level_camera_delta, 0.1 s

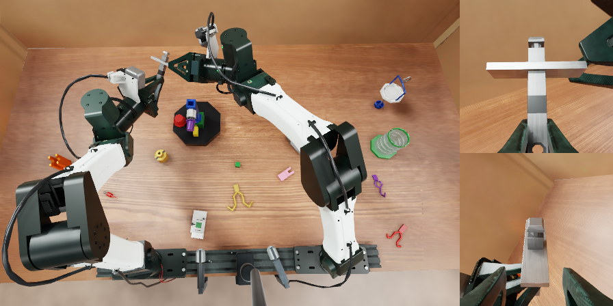R -138 545 424, -93 21 29, 34 78 52, 41. L -197 578 403, 51 13 85, 86 -5 -50, 13. Camera 785, -1 95 32, 100 1 0

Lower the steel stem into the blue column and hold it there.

R491501504499501500501 L500500500500500500487
